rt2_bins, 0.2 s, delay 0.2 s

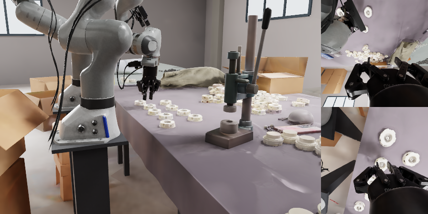R 300 132 56, -7 7 -100, 94 33 -4, 36. L 352 307 417, 51 0 -86, 1 100 0, 88. Camera -124 -1201 335, 34 91 -23, 94 -35 0

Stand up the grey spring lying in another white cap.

0 130 127 128 129 128 128 151 128 128 128 128 128 128 0
